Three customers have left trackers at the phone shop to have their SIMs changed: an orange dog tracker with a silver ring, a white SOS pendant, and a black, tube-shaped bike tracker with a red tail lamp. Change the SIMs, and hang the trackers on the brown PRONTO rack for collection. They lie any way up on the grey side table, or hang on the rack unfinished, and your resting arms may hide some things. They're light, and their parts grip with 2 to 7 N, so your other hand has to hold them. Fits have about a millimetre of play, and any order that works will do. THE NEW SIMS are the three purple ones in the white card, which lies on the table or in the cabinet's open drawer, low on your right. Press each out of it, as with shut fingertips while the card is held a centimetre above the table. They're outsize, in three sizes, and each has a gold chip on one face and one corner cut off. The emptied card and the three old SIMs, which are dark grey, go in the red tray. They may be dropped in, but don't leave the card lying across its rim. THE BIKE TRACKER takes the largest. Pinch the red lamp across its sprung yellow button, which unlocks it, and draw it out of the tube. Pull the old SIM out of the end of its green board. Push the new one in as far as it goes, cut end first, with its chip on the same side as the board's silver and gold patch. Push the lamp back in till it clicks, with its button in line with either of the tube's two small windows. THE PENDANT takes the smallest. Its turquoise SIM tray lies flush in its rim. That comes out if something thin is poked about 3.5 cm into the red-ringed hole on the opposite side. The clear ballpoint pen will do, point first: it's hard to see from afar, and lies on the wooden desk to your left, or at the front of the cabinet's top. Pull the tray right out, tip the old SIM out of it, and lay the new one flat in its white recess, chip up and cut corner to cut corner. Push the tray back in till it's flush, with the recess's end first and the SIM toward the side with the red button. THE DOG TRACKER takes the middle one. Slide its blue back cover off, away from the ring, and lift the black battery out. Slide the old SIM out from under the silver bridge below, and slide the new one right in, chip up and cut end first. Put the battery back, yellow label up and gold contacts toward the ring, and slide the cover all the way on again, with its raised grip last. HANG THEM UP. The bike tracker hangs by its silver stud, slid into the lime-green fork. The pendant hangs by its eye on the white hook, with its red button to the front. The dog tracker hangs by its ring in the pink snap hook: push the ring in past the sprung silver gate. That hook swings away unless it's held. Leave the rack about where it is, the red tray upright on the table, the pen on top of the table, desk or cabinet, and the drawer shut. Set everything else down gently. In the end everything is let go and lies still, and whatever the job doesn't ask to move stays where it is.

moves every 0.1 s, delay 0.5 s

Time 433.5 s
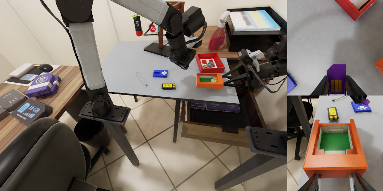C547 R570602348412542522525501597040 L537596372532591526562500422020

L526459475505531492500
L524463478505530491500
L522470481505530492500
L516479491504527493500
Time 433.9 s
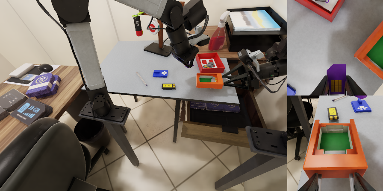C547 R570602348412542522525501597040 L541592367538591516539500408020

L513483501504526492500
L510496500504525493500
L509505499503523494500
L509502498503517494500
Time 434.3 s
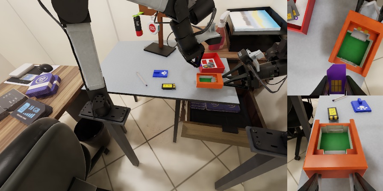C547 R570602348412542522525501597040 L546587359543590504511499401020

L510503496502512494500
L512502495502507493500
L513503495502504494500
L510502494501503496500
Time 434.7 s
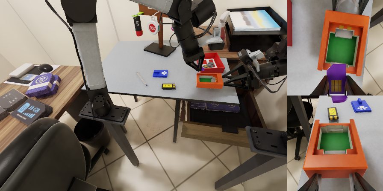C547 R570602348412542522525501597040 L548590356542590492485498401020

L510499493501503496500
L510495493502503495500
L510494494502502495500
L509492496502502495500
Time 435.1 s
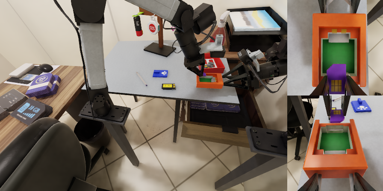C547 R570602348412542522525501597040 L550596355543589488474499403020

L507490500502501495500
L505489504502499496500
L504487507502499496500
L505486507503499496500
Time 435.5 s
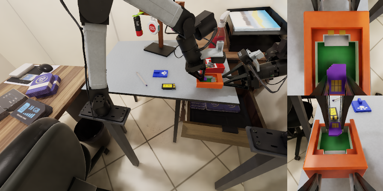C547 R570602348412542522525501597040 L551600354543590487473499404020

L505486505503499496500
L505486505503499495500
L505486505503499495500
L505486505502499496500
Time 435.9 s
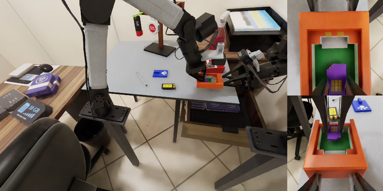C547 R570602348412542522525501597040 L552602353543589486472499404020

L505486504502499496500
L505486505502499496500
L505486504502499496500
L505487504502499496500
L504487504502499496500
L504489503502500497500
L502493502
L502497502
L502498501
